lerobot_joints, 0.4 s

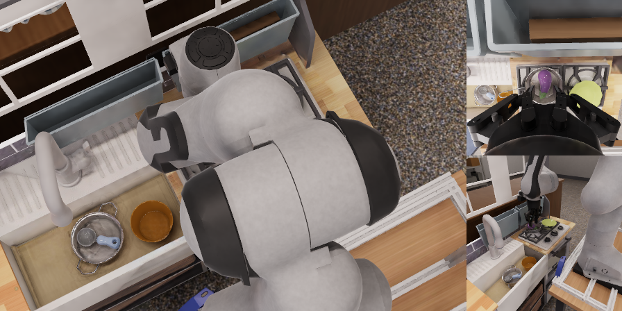R joints -14 0 6 -160 3 164 -55, 388 -58 73, 6 1 -100, -2 -100 -1, 42. Camera -61 124 1433, 26 -13 -96, -46 -89 0
{"j1.pos": -13.9, "j2.pos": 0.0, "j3.pos": 5.6, "j4.pos": -160.4, "j5.pos": 3.2, "j6.pos": 164.1, "j7.pos": -55.4, "grip.pos": 49}

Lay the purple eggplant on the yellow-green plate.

{"j1.pos": -13.8, "j2.pos": 4.9, "j3.pos": 5.0, "j4.pos": -159.2, "j5.pos": -0.2, "j6.pos": 168.0, "j7.pos": -52.1, "grip.pos": 50}
